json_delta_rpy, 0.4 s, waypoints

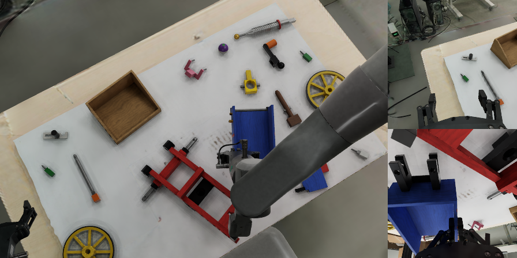R 357 -145 99, 40 -23 -89, 49 87 0, 5. L 465 317 194, 78 -22 -58, -28 -96 -1, 70. Camera 189 64 1038, 27 -16 -95, -51 -86 0

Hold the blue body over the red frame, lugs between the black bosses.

{"right": {"position": {"x": 9.0, "y": -3.2, "z": 26.9}, "rotation": {"roll": 10.6, "pitch": 17.2, "yaw": 16.5}, "grip": 0.00}}
